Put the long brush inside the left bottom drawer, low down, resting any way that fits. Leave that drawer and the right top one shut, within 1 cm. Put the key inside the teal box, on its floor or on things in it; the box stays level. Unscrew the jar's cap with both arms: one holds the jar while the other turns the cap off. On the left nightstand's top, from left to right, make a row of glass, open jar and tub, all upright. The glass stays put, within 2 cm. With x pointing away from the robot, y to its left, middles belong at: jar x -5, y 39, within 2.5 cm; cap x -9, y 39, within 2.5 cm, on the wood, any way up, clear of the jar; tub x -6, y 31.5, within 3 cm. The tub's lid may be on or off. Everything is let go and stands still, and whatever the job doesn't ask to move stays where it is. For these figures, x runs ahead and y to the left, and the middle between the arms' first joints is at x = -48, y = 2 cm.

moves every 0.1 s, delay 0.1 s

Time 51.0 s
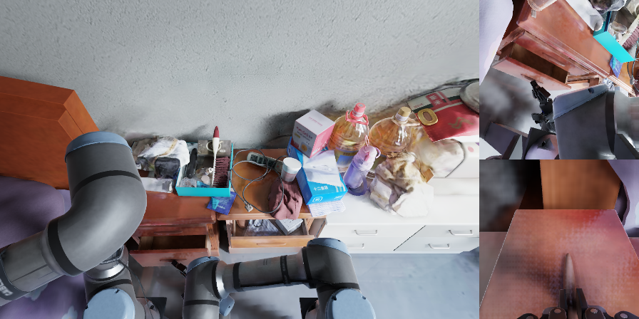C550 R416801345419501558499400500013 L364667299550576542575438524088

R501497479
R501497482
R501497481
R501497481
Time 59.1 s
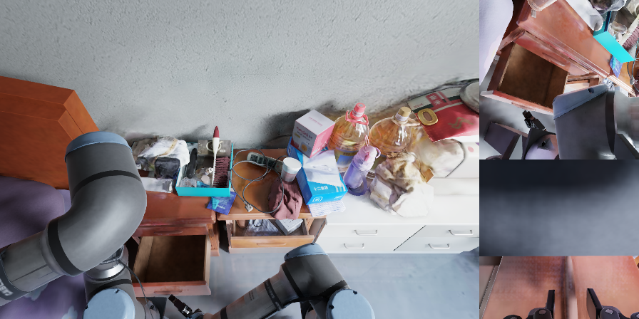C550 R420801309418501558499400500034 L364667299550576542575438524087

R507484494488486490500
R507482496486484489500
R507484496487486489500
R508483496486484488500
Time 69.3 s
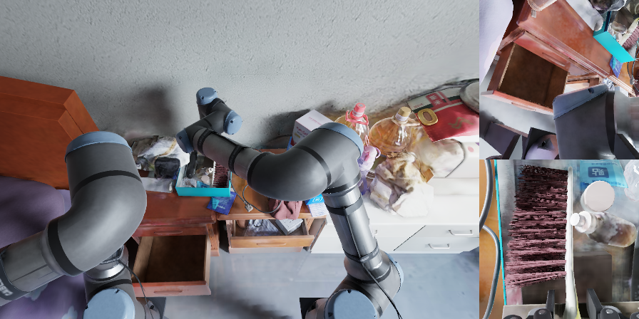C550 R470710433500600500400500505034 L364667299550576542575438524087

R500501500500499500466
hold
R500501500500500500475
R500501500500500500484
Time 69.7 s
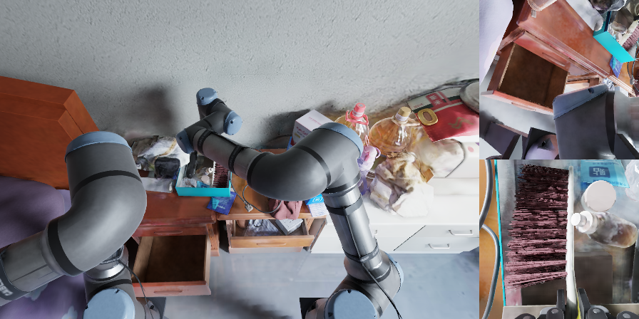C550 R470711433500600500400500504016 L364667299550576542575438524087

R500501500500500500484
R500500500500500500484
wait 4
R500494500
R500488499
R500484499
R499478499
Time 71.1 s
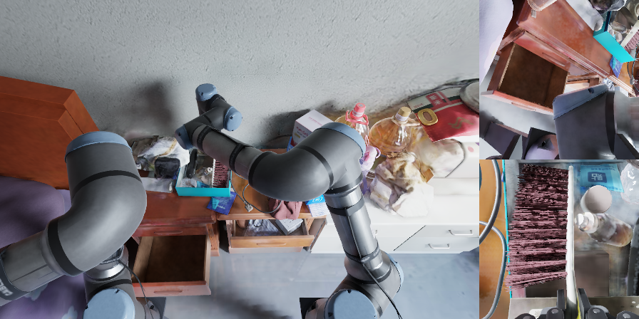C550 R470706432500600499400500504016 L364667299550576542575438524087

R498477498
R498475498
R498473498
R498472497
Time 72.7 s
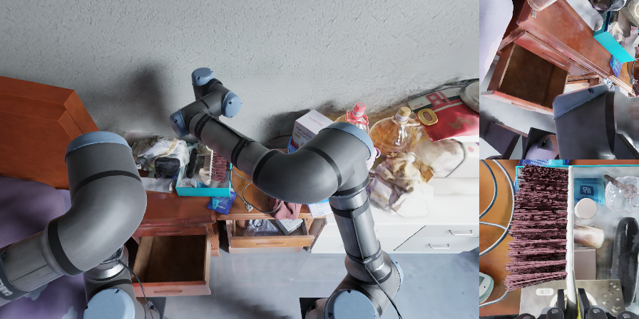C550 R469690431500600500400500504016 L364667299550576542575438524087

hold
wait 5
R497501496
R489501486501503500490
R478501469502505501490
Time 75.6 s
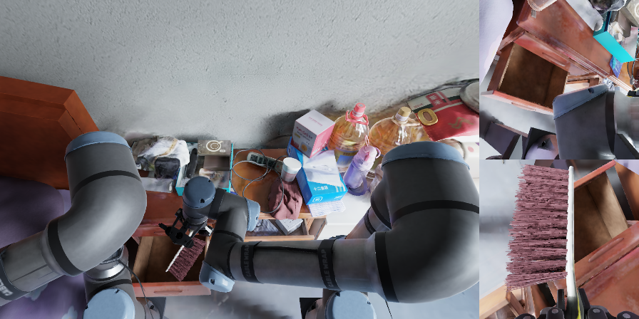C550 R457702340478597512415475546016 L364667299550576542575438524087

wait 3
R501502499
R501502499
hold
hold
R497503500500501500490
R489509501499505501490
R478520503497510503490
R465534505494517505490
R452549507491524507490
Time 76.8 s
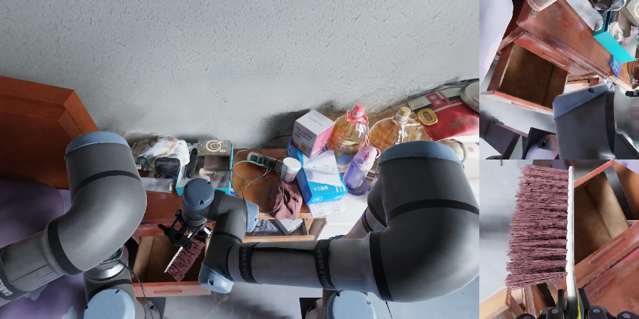C550 R455704340478597512417475549016 L364667299550576542575438524087

R443564507489530508490
R437578508486535509490
R436591507485538510490
R439601506483540510490
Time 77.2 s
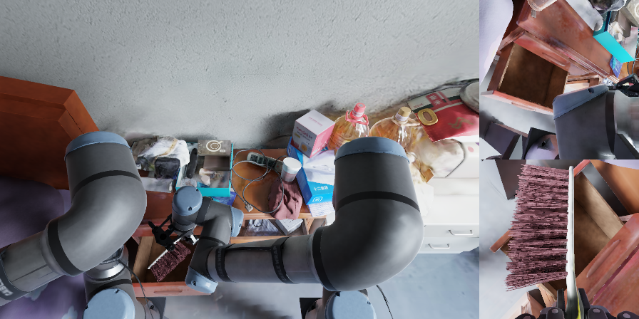C550 R442718341474596509432475569016 L364667299550576542575438524087

R445609504482541510490
R453612501482541510490
R462611499482539509490
R472605497483536508490
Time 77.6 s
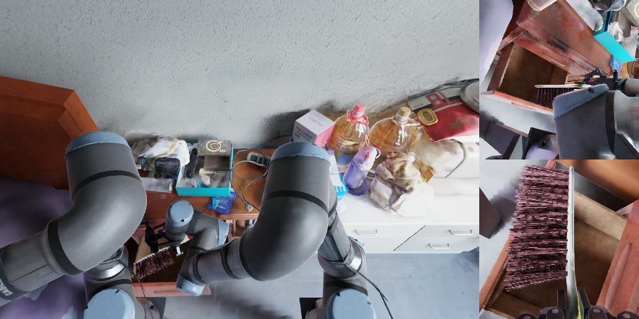C550 R428743342469595505461483590016 L364667299550576542575438524087

R480594496484532507490
R488578496487526506490
R493559497490519504490
R497538498494512502490
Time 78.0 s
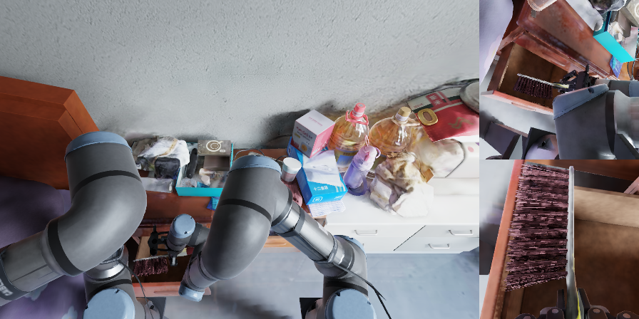C550 R422765341464593501487494599016 L364667299550576542575438524087

R498523500496507501490
R499512500498504501490
R500506501
R500503501
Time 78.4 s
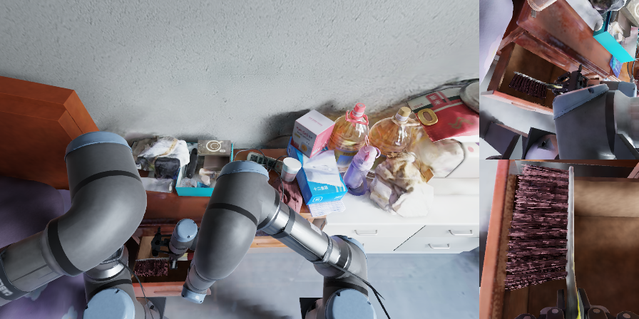C550 R422772340463593500495498600016 L364667299550576542575438524087

R500502501
R501502501
R501502501
R501502501
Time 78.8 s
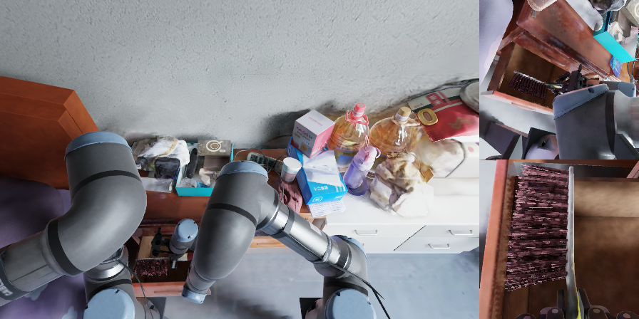C550 R422773340462593500496498600016 L364667299550576542575438524087

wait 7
R498505500
R498511500
R497517501
R497521501
R497518501
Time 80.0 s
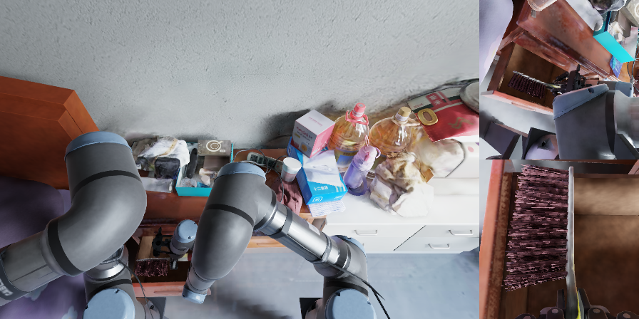C550 R421775341463593500496498600016 L364667299550576542575438524087

R497519501
R497520501
R497521502
R497523502
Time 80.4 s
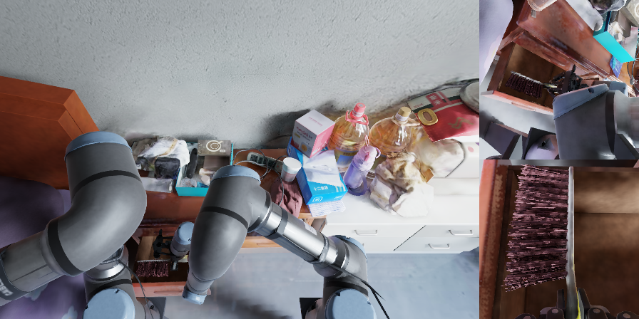C550 R421780341463593500496498600016 L364667299550576542575438524087

R497524502
R497524502
R497524502
R497524502500500501490
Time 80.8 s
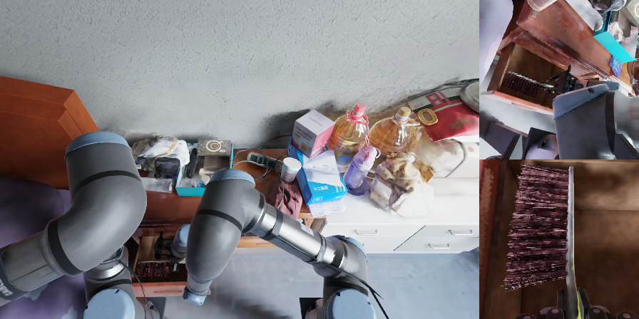C550 R420786341463593500496498600016 L364667299550576542575438524087

R497524502
R498524502
R498525502500500502490
R498525502
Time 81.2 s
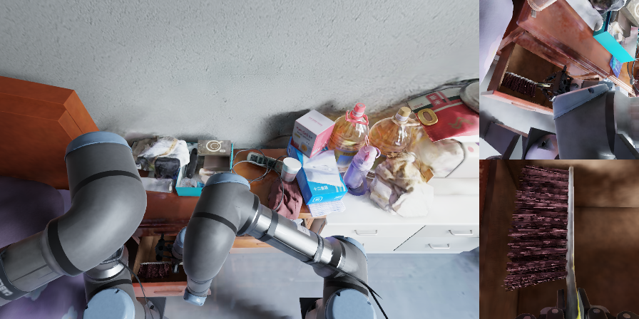C550 R419791342462592500496498600016 L364667299550576542575438524087

R498525502
R498525502
R499520501
R499520501500500502490
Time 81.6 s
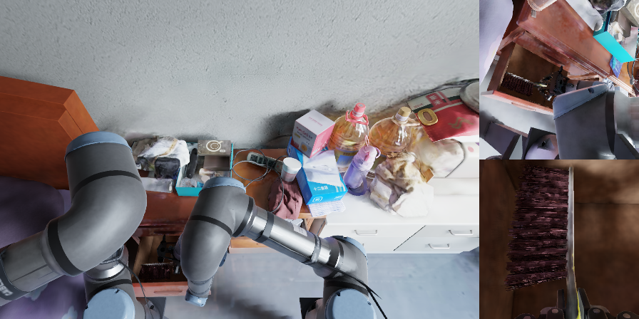C550 R419797342461592500496498600016 L364667299550576542575438524087

R500520501
R501522502500500503490
R501523502
R501524503500500503490
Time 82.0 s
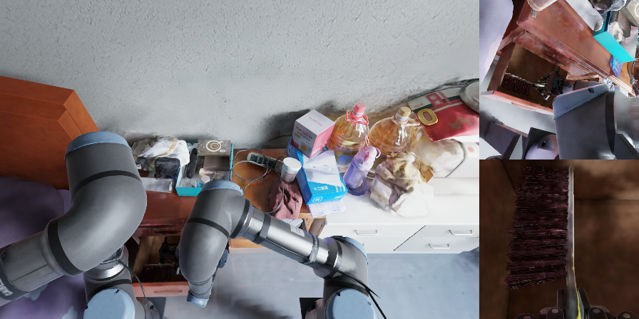C550 R419803343459591500496498600016 L364667299550576542575438524087

R501524502
R501519502
R501519502500500502490
R501519502500500502490
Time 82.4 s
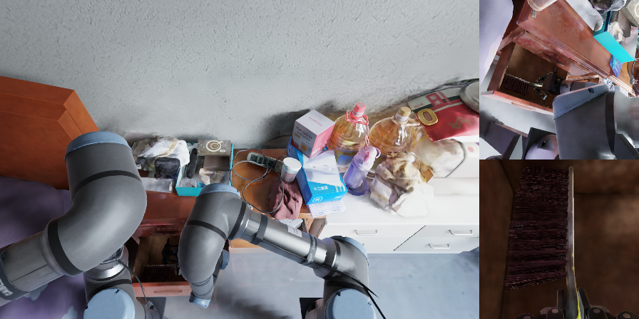C550 R419808343458591500496498600016 L364667299550576542575438524087

R501520502500500503490
R501521501
R501520501
R501520501
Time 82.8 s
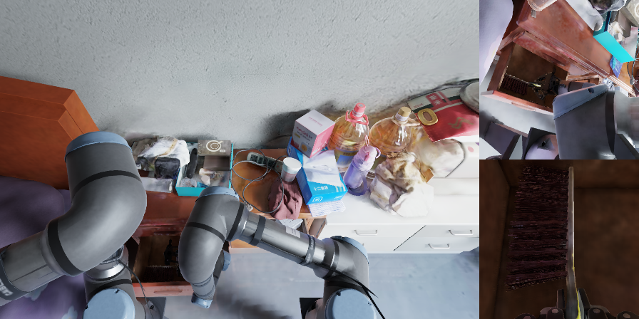C550 R419812344456590500496498600016 L364667299550576542575438524087

R501519501
R500514500
R500510500
R500505500500500500520
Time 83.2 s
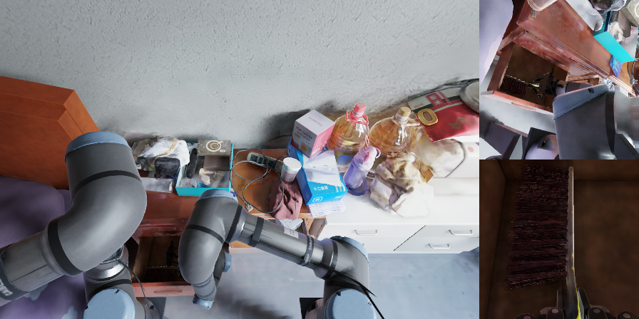C550 R419817344455589500496498600016 L364667299550576542575438524087

R500503500500500500520
R500501500500500500520
R500501500500500500520
R500500500500500500519
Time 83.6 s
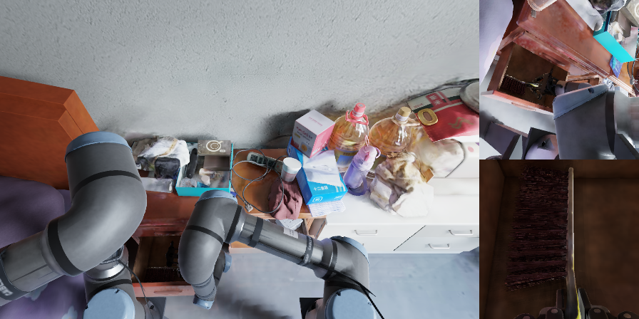C550 R419818344455589500496498600026 L364667299550576542575438524087

hold
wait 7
R501494499
R501488499
R501482499
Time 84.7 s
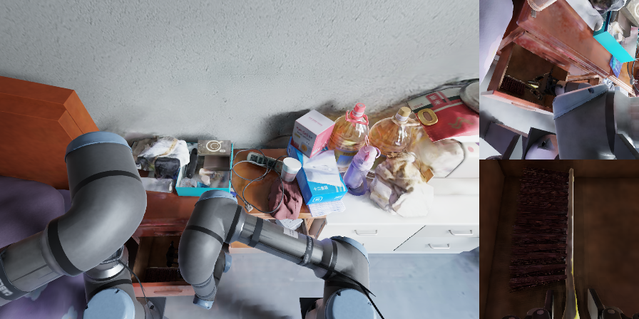C550 R419818344455589500497498600036 L364667299550576542575438524087

R500478499
R500479498
R501478498
R501477497
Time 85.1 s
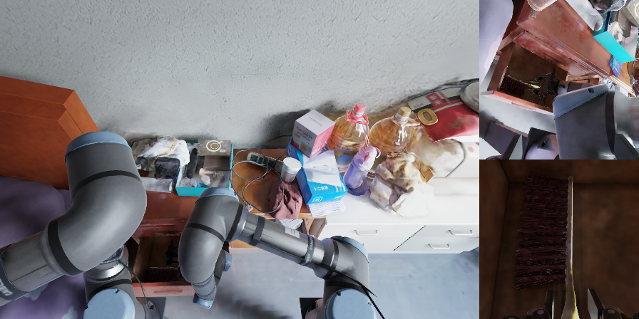C550 R420813344455589500496498600036 L364667299550576542575438524087

R502476497
R502475497
R502474497
R502474497
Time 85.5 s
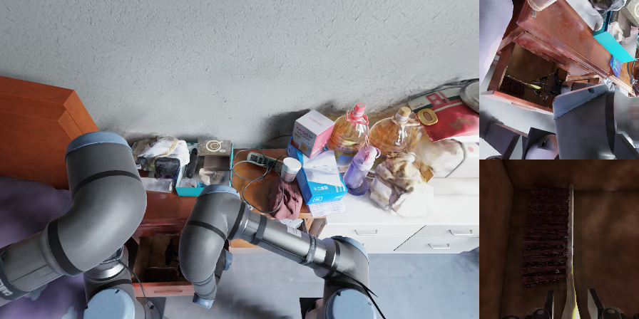C550 R420808343455589500496499600036 L364667299550576542575438524087

R502474497
R502478498
R502478498500500500484
R503478497500500500484
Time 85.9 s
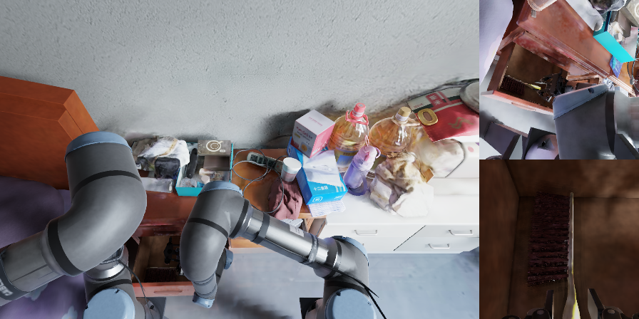C550 R421802342455589500496499600036 L364667299550576542575438524087

R504477497500500500484
R504476496
R504476496501500500491
R504475495
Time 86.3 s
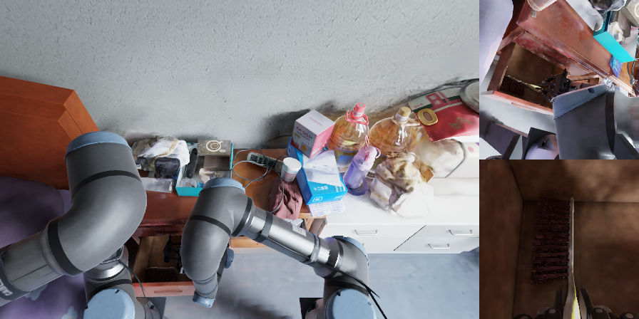C550 R422796342455589500496499600020 L364667299550576542575438524087

R505475495
R504477496
R505478496500500500480
R505478496500500500480
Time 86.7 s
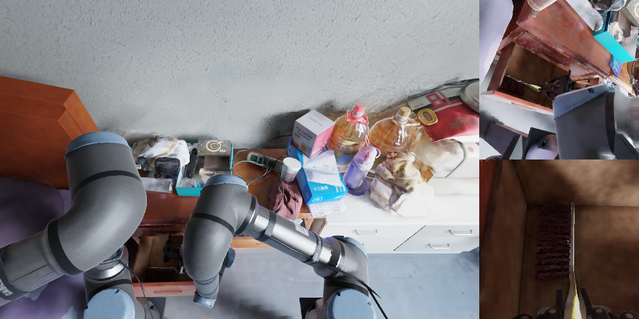C550 R423791341455589500496498600020 L364667299550576542575438524087

R505477496500500500480
R505476495
R505475495500500500489
R505475495
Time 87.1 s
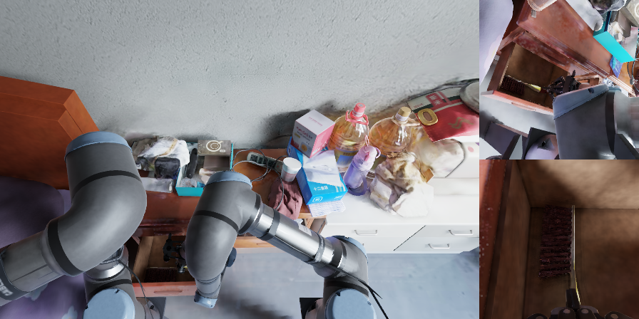C550 R425786340455589500496498600000 L364667299550576542575438524087

R505475495
R505476495
R505476495
R505476495
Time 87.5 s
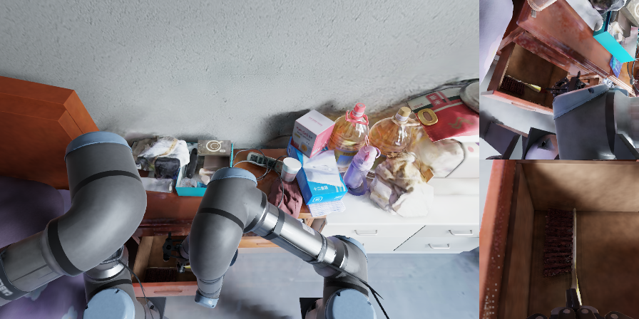C550 R426780339455589500496498600000 L364667299550576542575438524087

R505477496
R504482497
R502488498
R501493499
